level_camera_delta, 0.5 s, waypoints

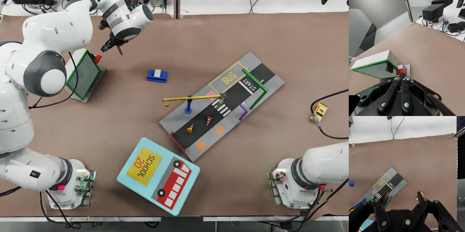R 595 587 656, 1 100 2, 100 -1 -6, 84. L -366 876 681, -75 66 2, 35 37 86, 0. Camera 1045, -1 94 34, 100 1 0

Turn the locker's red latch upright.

L501507509505494507500
